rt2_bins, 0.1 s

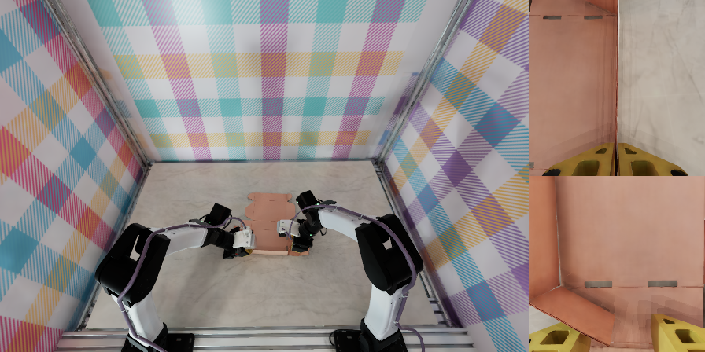R 317 -117 25, 0 36 -93, 100 -8 -3, 35. L 285 51 36, -3 -70 -71, -100 7 -3, 1. Camera -56 -8 860, 64 0 -77, -1 -100 -1

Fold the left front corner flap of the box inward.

0 128 128 128 128 128 128 157 127 127 129 126 128 127 255
